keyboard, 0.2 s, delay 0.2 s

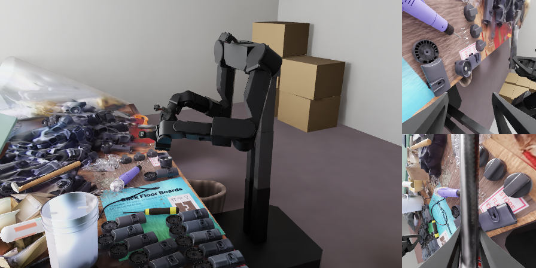R -207 620 1807, -49 68 -55, 24 71 66, 22. L -181 599 1522, -24 63 74, 1 -76 65, 56. Base. Camera 796, 0 34 94, 100 0 0

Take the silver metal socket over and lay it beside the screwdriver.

R> d7 r3 s28 k3 q2 j2 x22 L> a2 r4 w19 i3 z2
